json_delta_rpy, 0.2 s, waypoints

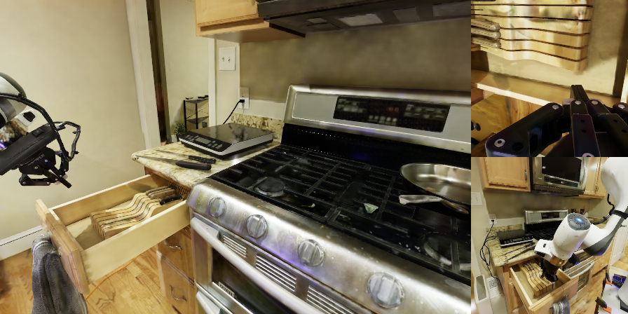R 393 246 19, 47 -13 -87, -82 29 -49, 0. Camera 33 -414 320, 87 35 -34, 38 -93 2

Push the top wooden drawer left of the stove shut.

{"arm": {"position": {"x": -44.5, "y": 15.9, "z": -7.4}, "rotation": {"roll": -1.8, "pitch": 0.4, "yaw": -3.1}, "grip": 0.01}}
